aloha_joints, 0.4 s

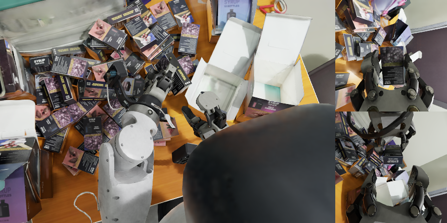R joints -100 -60 42 -118 -150 27 25, 337 -36 204, 94 34 9, 10 -52 85, 77. L joints 89 -91 -69 -121 37 35 -39, 431 5 217, 73 -54 -42, 10 -52 85, 56. Camera 165 76 1022, 20 -5 -98, -26 -97 0
[1.557, -1.593, -1.203, -2.118, 0.651, 0.608, -0.680, 0.46, -1.753, -1.044, 0.739, -2.058, -2.623, 0.469, 0.437, 0.64]

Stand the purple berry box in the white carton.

[1.557, -1.593, -1.204, -2.118, 0.650, 0.609, -0.680, 0.41, -1.703, -1.073, 0.742, -2.032, -2.597, 0.436, 0.430, 0.63]
